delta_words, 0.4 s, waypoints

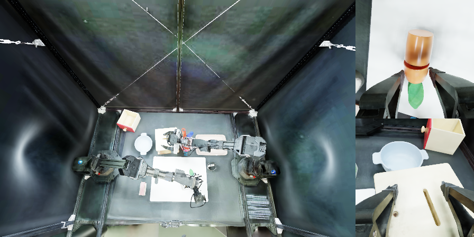R -76 1016 320, -88 41 22, 15 -17 97, 62. L 119 1107 81, 14 99 6, -93 15 -32, 35. Camera 1145, 1 91 42, 100 -2 0

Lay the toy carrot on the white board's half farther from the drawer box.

R open 1 L down 2 near 1 tipaway 0 close 35
